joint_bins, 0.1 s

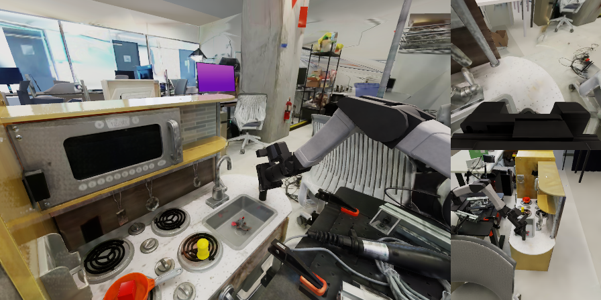R joints -14 157 102 16 8 6, 588 -167 52, 71 -31 -63, -41 -91 0, 29. Camera 228 402 481, 67 -64 -36, -69 -73 2

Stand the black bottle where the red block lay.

128 128 128 128 128 128 194
